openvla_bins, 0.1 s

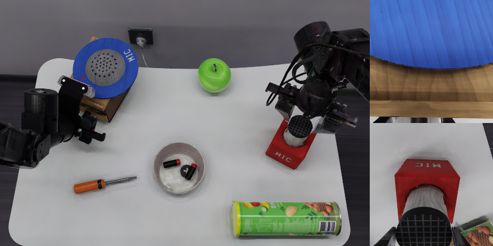R 234 1 815, 1 45 89, 89 41 -22, 48. L -230 -16 932, 26 -25 93, 92 37 -15, 35. Camera 865, 2 -43 -90

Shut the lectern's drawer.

128 129 130 128 128 128 109 128 128 128 128 128 128 106
